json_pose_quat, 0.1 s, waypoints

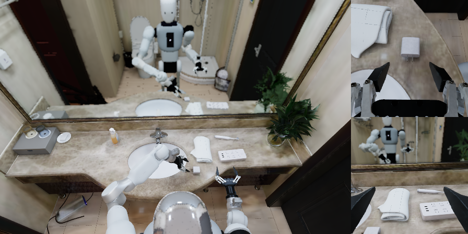R 429 -300 259, 100 -1 5, 0 -100 -3, 103. L 533 -96 71, 3 -66 -75, -100 -3 -1, 79. Camera -97 33 1275, 68 -3 -73, -4 -100 1
{"right": {"position": [0.429, -0.300, 0.259], "rotation": [0.007, -0.689, 0.011, -0.724], "gripper": 0.103}, "left": {"position": [0.533, -0.096, 0.071], "rotation": [0.243, 0.669, -0.653, 0.260], "gripper": 0.079}}

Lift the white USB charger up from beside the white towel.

{"left": {"position": [0.536, -0.102, 0.062], "rotation": [0.244, 0.661, -0.667, 0.244], "gripper": 0.078}}
